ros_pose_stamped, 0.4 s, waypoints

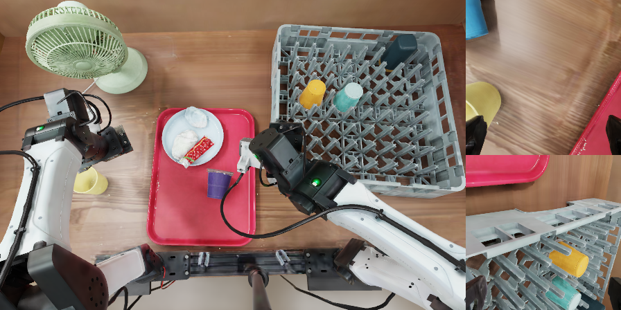R 289 -82 177, 70 -3 -71, 71 -2 70, 83. L 286 347 131, 23 12 -97, 42 -91 -1, 86. Camera 65 30 783, 30 0 -96, -2 -100 -1
right_pose: {position: {x: 0.2885, y: -0.0816, z: 0.1766}, orientation: {x: 0.663, y: 0.645, z: 0.261, w: 0.275}}
right_gripper: {position: 0.0832}
left_pose: {position: {x: 0.2864, y: 0.3475, z: 0.1309}, orientation: {x: -0.968, y: -0.215, z: -0.124, w: 0.034}}
left_gripper: {position: 0.0862}

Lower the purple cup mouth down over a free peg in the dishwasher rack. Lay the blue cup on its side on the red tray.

right_pose: {position: {x: 0.2488, y: -0.0135, z: 0.1781}, orientation: {x: 0.394, y: 0.851, z: 0.156, w: 0.309}}
right_gripper: {position: 0.0835}
left_pose: {position: {x: 0.3173, y: 0.4352, z: 0.1393}, orientation: {x: -0.945, y: -0.312, z: -0.096, w: 0.033}}
left_gripper: {position: 0.0869}
